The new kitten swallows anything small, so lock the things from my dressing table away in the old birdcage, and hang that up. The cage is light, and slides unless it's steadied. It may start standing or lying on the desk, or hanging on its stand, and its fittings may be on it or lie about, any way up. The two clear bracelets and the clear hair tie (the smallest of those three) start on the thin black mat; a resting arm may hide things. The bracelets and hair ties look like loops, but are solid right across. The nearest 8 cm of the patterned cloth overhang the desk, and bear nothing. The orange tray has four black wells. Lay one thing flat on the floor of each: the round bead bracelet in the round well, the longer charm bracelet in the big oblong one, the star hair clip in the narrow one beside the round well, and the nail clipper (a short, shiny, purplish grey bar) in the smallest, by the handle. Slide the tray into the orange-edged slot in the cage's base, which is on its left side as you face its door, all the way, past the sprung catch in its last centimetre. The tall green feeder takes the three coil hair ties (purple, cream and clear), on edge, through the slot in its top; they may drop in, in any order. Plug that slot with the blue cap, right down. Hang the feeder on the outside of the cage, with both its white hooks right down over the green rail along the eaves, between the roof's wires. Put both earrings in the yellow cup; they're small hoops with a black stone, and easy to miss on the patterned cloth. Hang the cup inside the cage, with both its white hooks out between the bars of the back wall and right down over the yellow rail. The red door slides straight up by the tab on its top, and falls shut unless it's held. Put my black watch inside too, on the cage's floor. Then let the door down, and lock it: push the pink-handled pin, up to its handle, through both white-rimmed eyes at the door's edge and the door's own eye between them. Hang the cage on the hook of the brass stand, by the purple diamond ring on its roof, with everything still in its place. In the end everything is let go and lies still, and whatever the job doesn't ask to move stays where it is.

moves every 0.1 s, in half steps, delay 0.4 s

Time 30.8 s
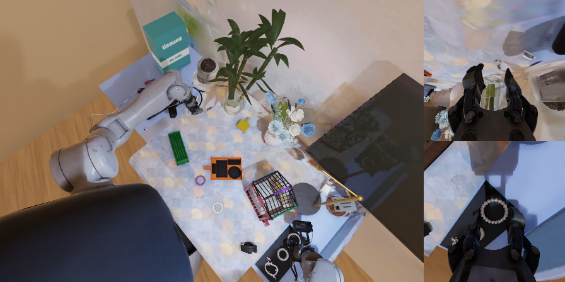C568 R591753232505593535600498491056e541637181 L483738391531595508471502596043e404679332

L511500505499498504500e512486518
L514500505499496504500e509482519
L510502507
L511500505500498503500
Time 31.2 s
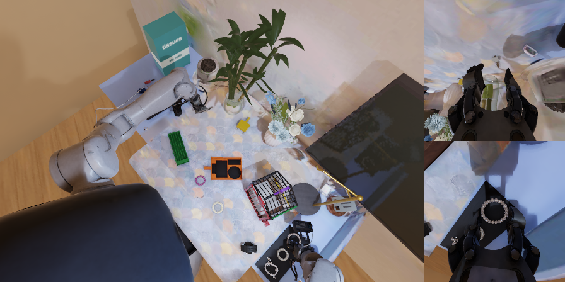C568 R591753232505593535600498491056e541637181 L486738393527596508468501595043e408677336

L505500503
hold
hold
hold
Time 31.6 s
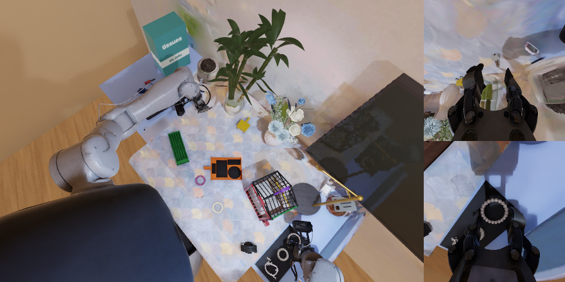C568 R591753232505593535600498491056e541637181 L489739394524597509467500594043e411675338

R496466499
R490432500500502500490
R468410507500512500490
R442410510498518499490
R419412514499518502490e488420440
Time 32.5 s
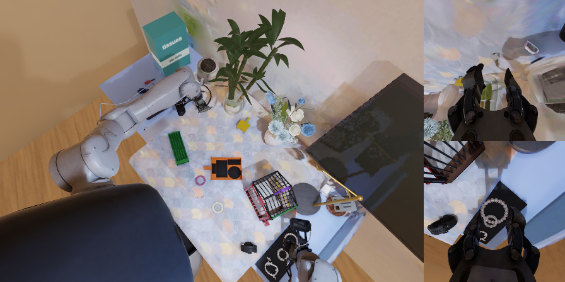C568 R579736232508595531598498481056e540619172 L489739394524597509466500594043e412675339

R414420528499518502490
R412424531497518500490
R412426536497518500490e489478495
R422440538498512499490e494490501
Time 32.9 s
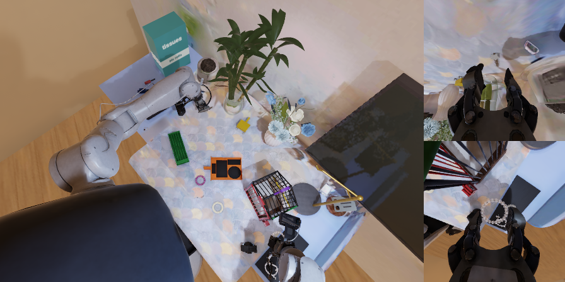C568 R563722235509596527595500468056e537608166 L489739394524597509466500594043e412675339

R433452536502510501490
R439460531499510502490
R462472522500506500490
R463480528501506498490
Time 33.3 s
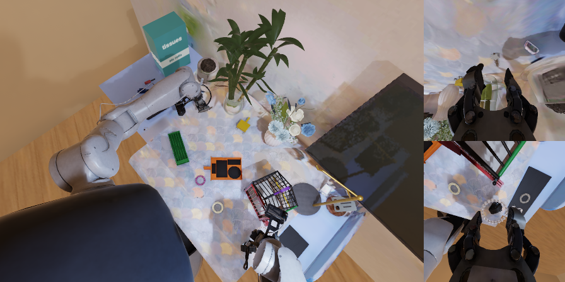C568 R545708240513597522589499455056e534601164 L489739394524597509466500594043e412675339

R453480536498512499490
R439478545498508499490
R460484533500504500490
R465498539502504501490
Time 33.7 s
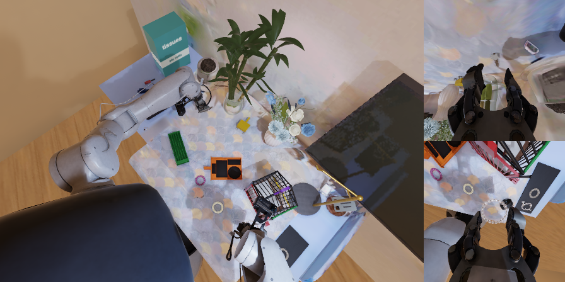C568 R534702245514597520585499447056e534600169 L489739394524597509466500594043e412675339

R463508552501508498490
R454512563501506498490e496506583
R469508541e486488561
R486518541
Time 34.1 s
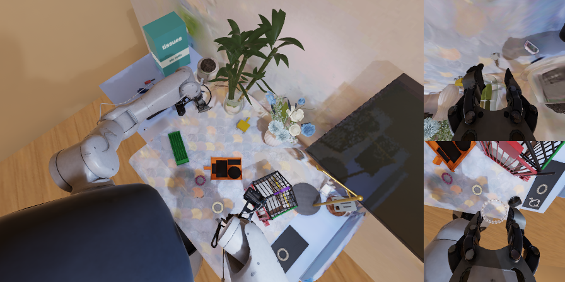C568 R525699252515597519581499442055e534600177 L489739394524597509466500594043e412675339

R492530553501502496490
R484540562
R486526541e483500556
R494530540501500498490e478494553
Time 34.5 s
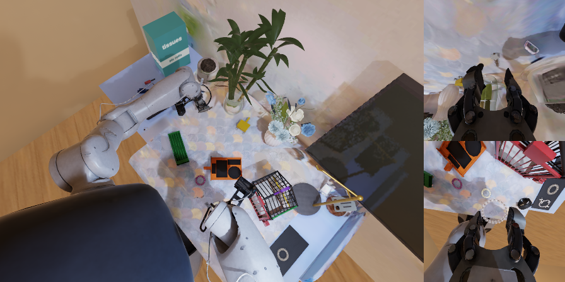C568 R518702262516597519580499440055e534602189 L489739394524597509466500594043e412675339

R511540547502498494490
R507550553502498497490
R505536535
R505536535502498497490e475502546
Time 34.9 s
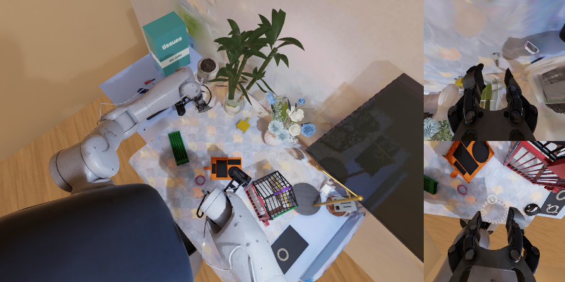C568 R515708270516597519579499439055e533605199 L489739394524597509466500594043e412675339

R512544545503496495490e472508554
R517550549502494494490
R510536534
R510538531501498498490
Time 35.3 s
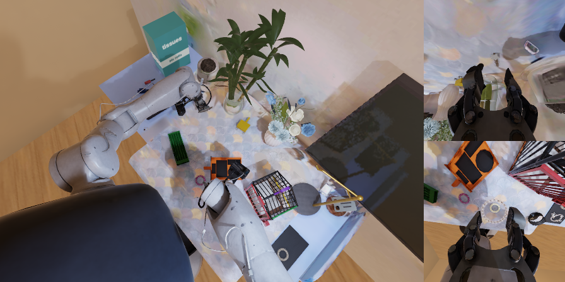C568 R516717280517596522580499440055e529610210 L489739394524597509466500594043e412675339

R517546541504496498490
R519556545502496497490
R513538531
R513538531502496497490
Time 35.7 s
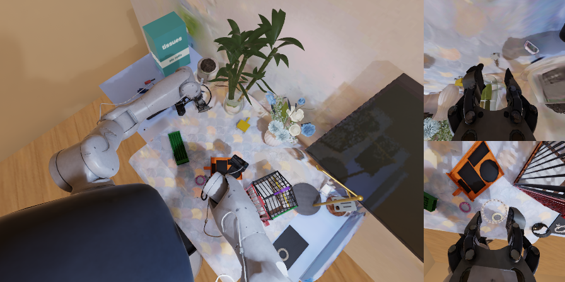C568 R518724287518596523582498442055e526613217 L489739394524597509466500594043e412675339

R520546538504494498490e495558514
R519550535501494498490e495566511
R511540530503498500490
R509530526503498500490
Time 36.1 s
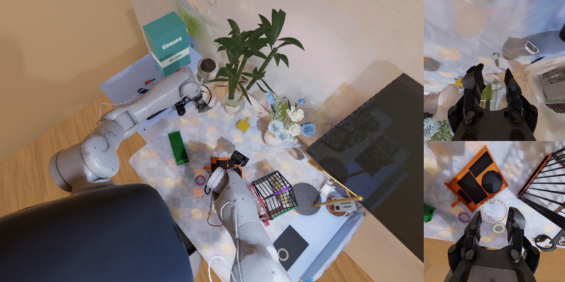C568 R521733295519595525583498445055e523622223 L489739394524597509466500594043e412675339

R512526521
R513520516501498498490e497538500
R509516516e502536494
R506514512
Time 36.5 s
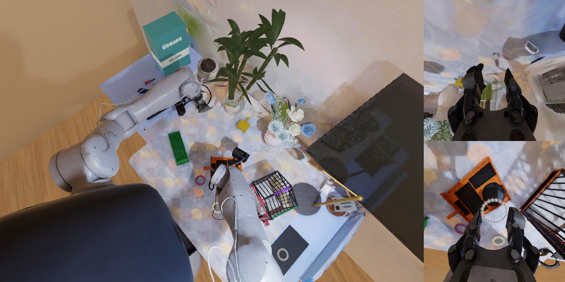C568 R525742302519594528586498448055e522633226 L489739394524597509466500594043e412675339

R508510510503500500490
R506508512
R506510509
R509508509e501524496
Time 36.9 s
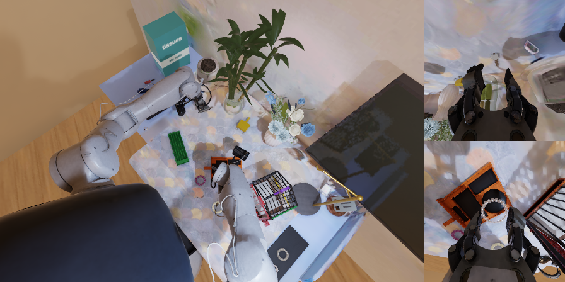C568 R526746304519594528586498450055e521638226 L489739394524597509466500594043e412675339

R507508507e503526492
R502504504
hold
R504498501
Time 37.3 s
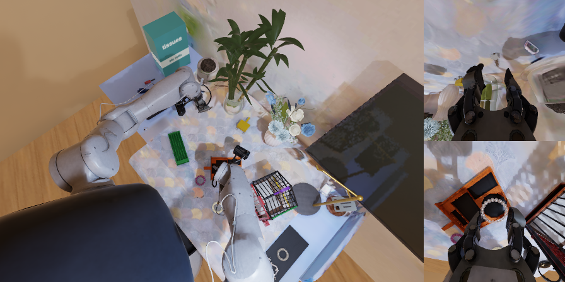C568 R528748306520594529587497451055e520641227 L489739394524597509466500594043e412675339

R504498501
R504498501
R503498502
R503498502
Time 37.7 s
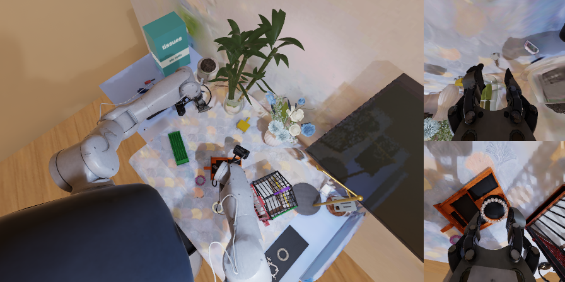C568 R528749307519594529587498450055e520644226 L489739394524597509466500594043e412675339

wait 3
R500504503
R500510503
R497514500
R496514499
R497514500e501522491
R497510500e504520491
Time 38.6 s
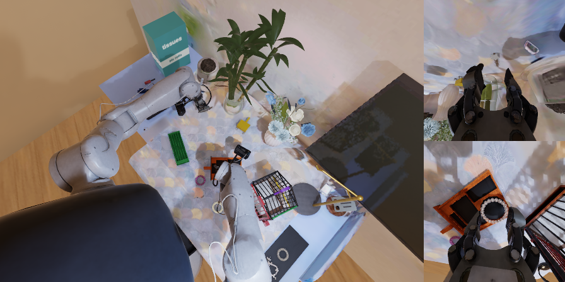C568 R529749307520593530586498450055e519645226 L489739394524597509466500594043e412675339

R495506497
R501502496502500501514
R500502497500498500509
R501502498500500500505
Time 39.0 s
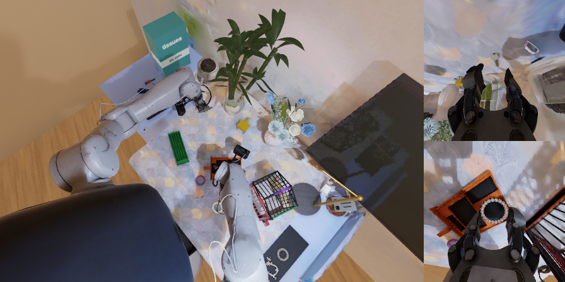C568 R528751308520593530587498450055e519647226 L489739394524597509466500594043e412675339

hold
hold
hold
hold
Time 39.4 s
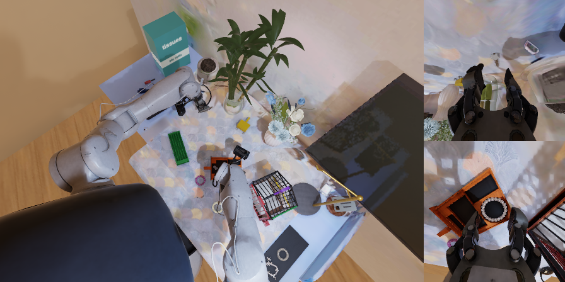C568 R528751307519593530587498450064e520648225 L489739394524597509466500594043e412675339

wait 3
R495470494500498500500 L505520503500498500500
R489442488 L508540506498496499500
R498452496 L506530499
R485476480500492500500 L504520501
R463488455497486500500e532492461 L508520503
R456488445497484500500e537494455 L507528500
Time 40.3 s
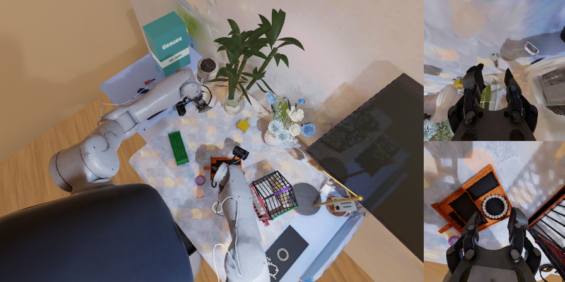C568 R527748306519594530587498451064e521646224 L490741395524597509465500594043e413675338

R471492465500492503500 L507518500
R474492464500490503500 L506516502
R470488452500484500500 L508520503e511494505
R465488439498482499500 L507526500e514496505
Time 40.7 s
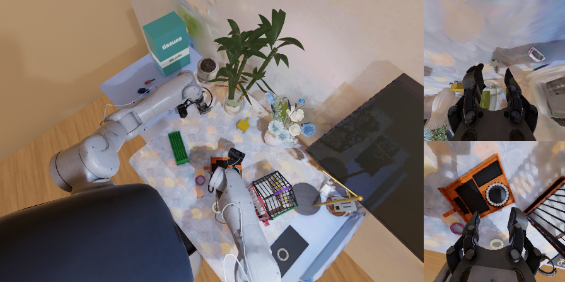C568 R522743300517594530590497457064e526641219 L491746395524597509464500593043e416676338

R481492457498488499500 L503516502
R484490457497488500500 L502506501500500500469
R482484446500482500500 L503500500500500500469
R478484433500480500500 L500500500500500500481
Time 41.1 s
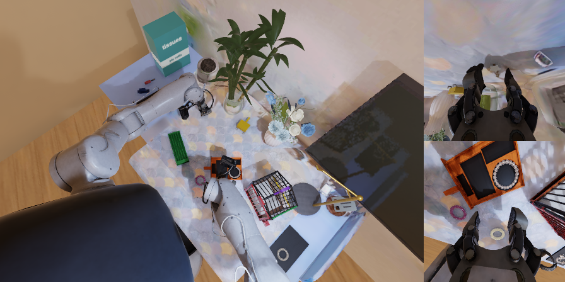C568 R513742290513594531595498468064e531639212 L492751396524597509464501593043e418676338

R489488453498488499500 L500500500500500500489
R493486454497486500500 L500500500500500500489
R494480442499480502500 L500500500500500500489
R497480427498478499500
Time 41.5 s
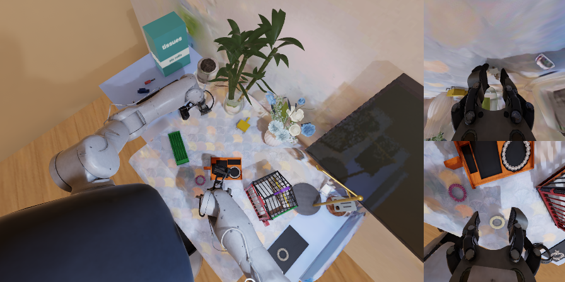C568 R509739280508594532598499479064e535634206 L492752396524597509464501593023e419676338

R503486451498486499500
R509484452500486500500e513480453
R516480443500480500500e514472439
R519478428497480500500
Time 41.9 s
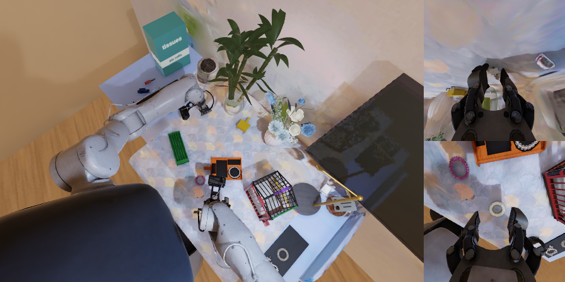C568 R506736269503595532600499492064e538628199 L492752396524597509464501593023e419676338

R519484452498488499500
R527486455500488500500
R532484447500480500500
R545482436501480498500
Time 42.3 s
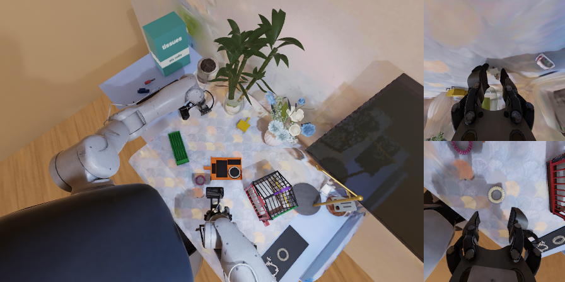C568 R507733258498595531600500506064e540622190 L492752396524597509464501593023e419676338

R533486457501490498500e499482443
R539490462501492498500e497490442
R544490455500486500500
R558490445500486500500
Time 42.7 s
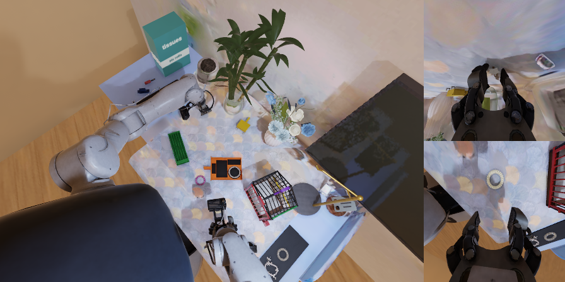C568 R512730248493595531598501520064e540616179 L492752396524597509464501593023e419676338

R544492465501492498500
R547496467501494498500
R550496460501486498500
R566498451502488497500e488502440
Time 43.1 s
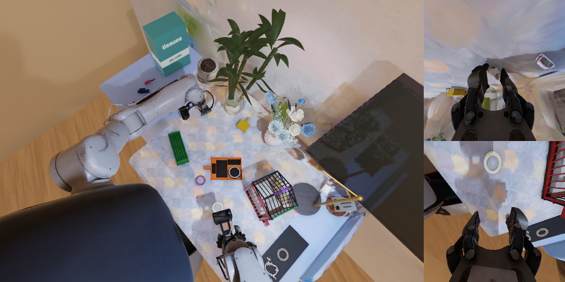C568 R519729239489595530595502530064e539612169 L492752396524597509464501593023e419676338

R546498469501494498500e492508455
R548502470501496498500
R554506462501490498500
R567508454501492498500
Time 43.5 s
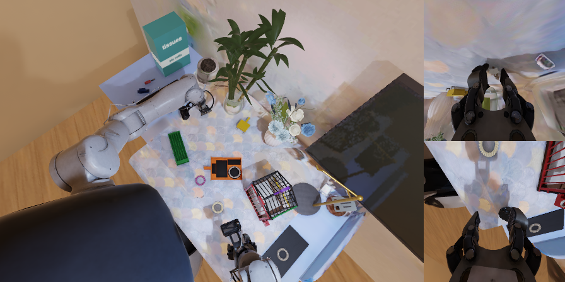C568 R528728231487594530592501539064e537610160 L492752396524597509464501593023e419676338

R546504469
R547508472501496498500
R552514463503490500500
R564518454501492498500e497526473
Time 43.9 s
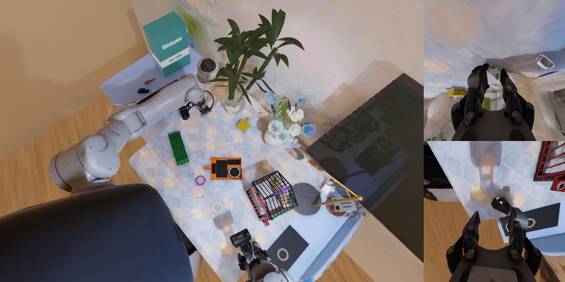C568 R536729225485594530590501544064e535612154 L492752396524597509464501593023e419676338

R542514468e498522479
R543516474501496498500
R548520470503492500500
R554522465501496498500
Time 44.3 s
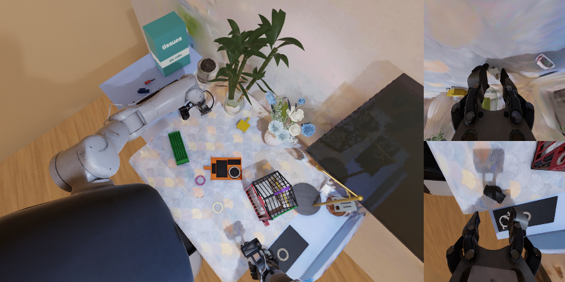C568 R546731219483594530587500550064e535613151 L492752396524597509464501593023e419676338

R542518471500496500500
R534516480
R530514485501498498500
R524512487
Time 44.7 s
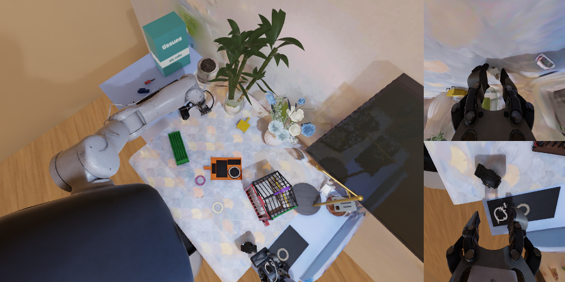C568 R556735211482594530584499554064e535618148 L492752396524597509464501593023e419676338

R520510489
R516508491500498500500
R513506495
R513506495
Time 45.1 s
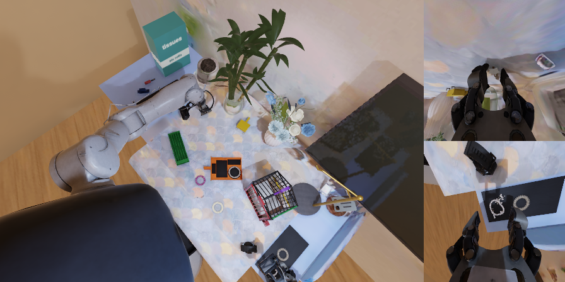C568 R561738208481593530583499556064e535620149 L492752396524597509464501593023e419676338

R511506495501498498500
R511504495e506494516
R511504495e506490519
R511502495
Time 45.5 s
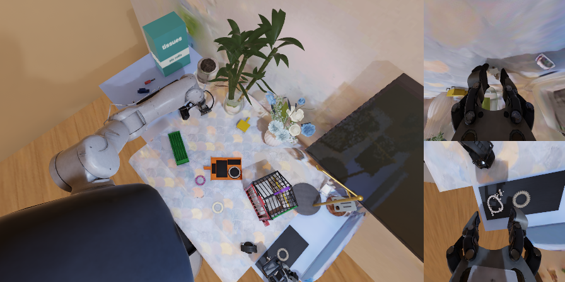C568 R563740206481593530583499556064e536622149 L492752396524597509464501593023e419676338

R506498499
hold
hold
hold
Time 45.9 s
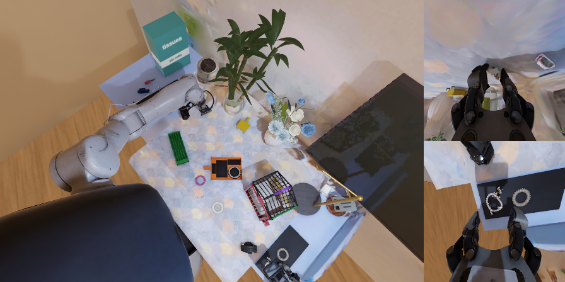C568 R565741205481593531582498557064e537621151 L492752396524597509464501593023e419676338

hold
L504470491500502500490
L507440483
L520452465501508498490
L526480445501512498490
L529496430500514500490
L521498453499508502490
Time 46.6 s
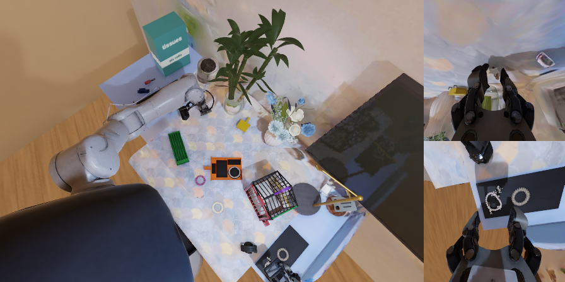C568 R565740205481593531582498557064e537621152 L493747394524597508465501594023e417676338

L519500455499508502490
L526498442500510500490
L532498430500512500490e493504495
L519500455500508500490e494494505
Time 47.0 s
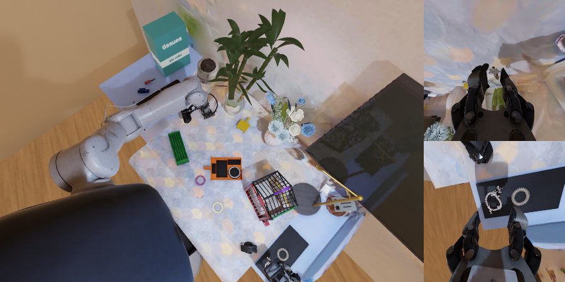C568 R565740205481593531582498557064e537621152 L498744383524597506472501596023e415678336

L518498457500508500490
L523498446500508500490
L531500429500510500490
L519502452500506500490
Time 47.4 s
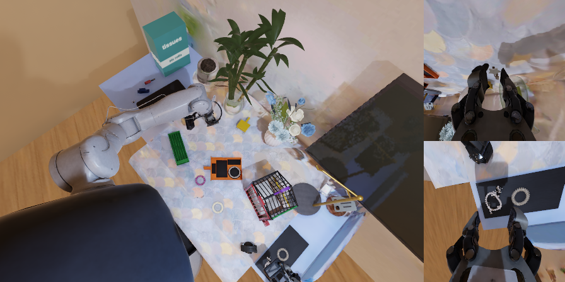C568 R565740205481593531582498557064e537621152 L502743373525597505477501597023e415679335

L521500453500508500490e503498502
L525500444500508500490e508498503
L533500433501510498490
L521500456500506500490
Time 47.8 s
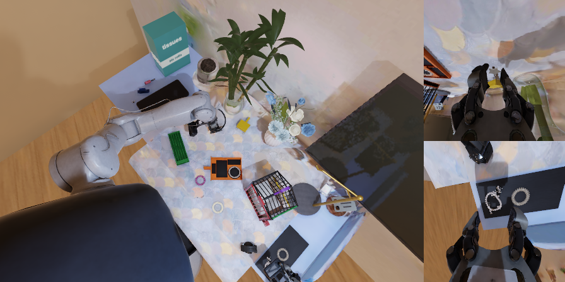C568 R565740205481593531582498557064e537621152 L507743362525597504482501598023e416680334

L522500452500506500490
L527500443500506500490e516502499
L533502425498508499490e521502498
L521500456501506498490
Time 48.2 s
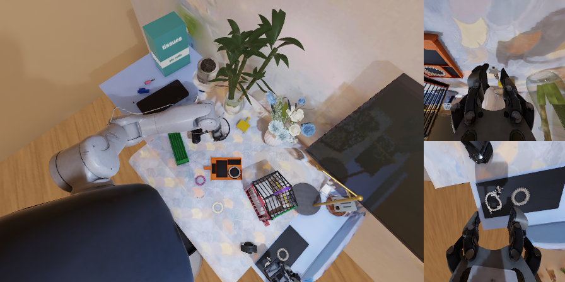C568 R565740205481593531582498557064e537621152 L511744352525597503487500599023e417680334

L522502454501506498490
L527504448500504500490
L529504437498506499490
L523502453e520498502
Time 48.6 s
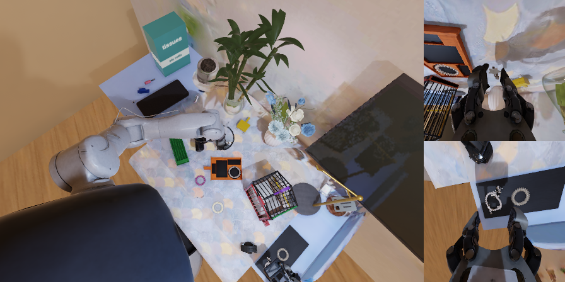C568 R565740205481593531582498557064e537621152 L516744341525597502490501600023e420681333

L516502463500504500490e517494507
L514500473
L513502475
L510502478
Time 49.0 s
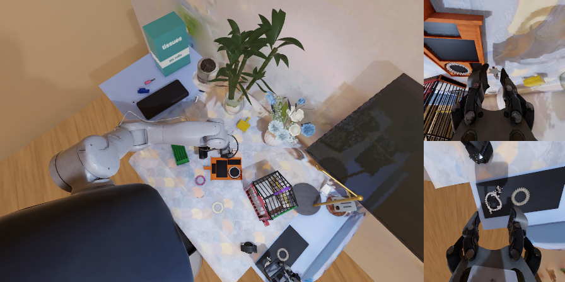C568 R565740205481593531582498557064e537621152 L521745330526597501493501600023e424683330

L508502481e511492508
L508502486500502500490e511490512
L507502490
L507500490
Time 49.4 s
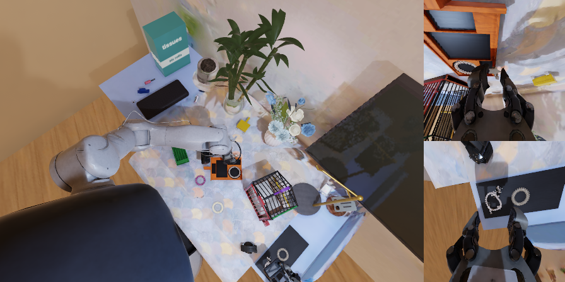C568 R565740205481593531582498557064e537621152 L523746325525597501495500600023e427683330

L508500486
L504500491
L503500495e505490511
Le504490512
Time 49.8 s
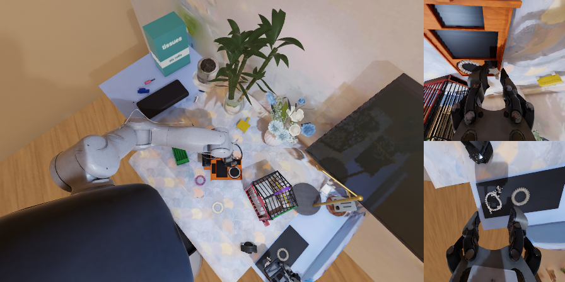C568 R565740205481593531582498557064e537621152 L524746322525597501495500600023e428682331

hold
hold
hold
L504504501500510500490
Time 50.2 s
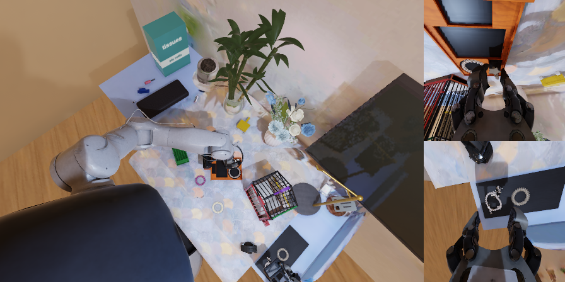C568 R565740205481593531582498557064e537621152 L525746321525597501495501600023e429682331

L507508500500518500490
L504506501500510500490
L502508501500504500490
L502512501
L500510500e503490510
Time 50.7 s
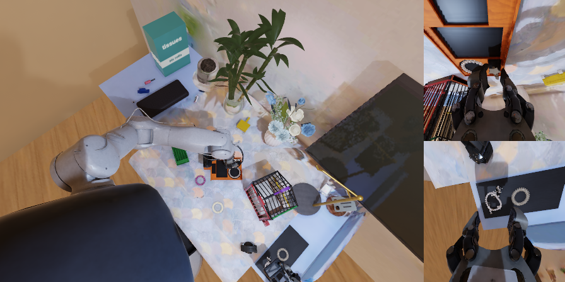C568 R565740205481593531582498557064e537621152 L525747321525597499502500600023e430681332

L500504497e502490511
hold
L498502499500502500514
L498502499500502500509
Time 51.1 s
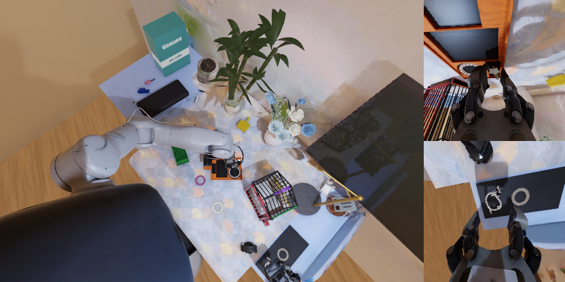C568 R565740205481593531582498557064e537621152 L526749321526597499504501600023e430681332

L498500499500500500505
hold
hold
hold
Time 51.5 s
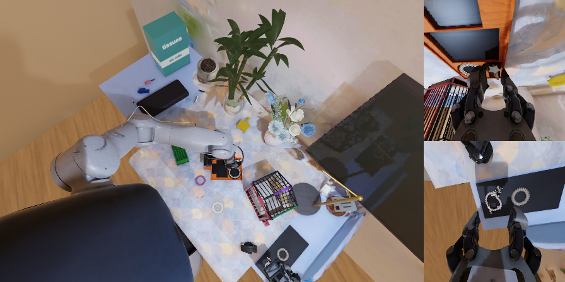C568 R565740205481593531582498557064e537621152 L526749321526597498504501600029e431680334

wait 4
L506488499501506506514
L514476498503514510514
L531478495504522512509
L535490492505526518500
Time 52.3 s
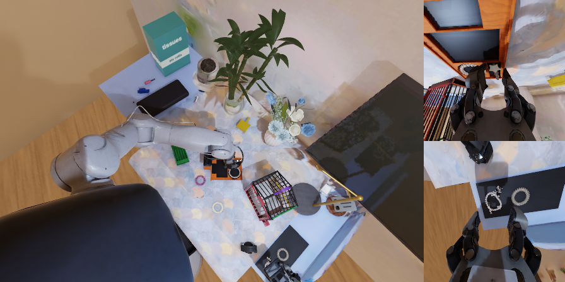C568 R565740205481593531582498557064e537621152 L526749321526597498504501600032e431679334

L539494493506528519500
L539494493506530519500e586464489
L535494495505526518500e579460492
L532492500507522515500
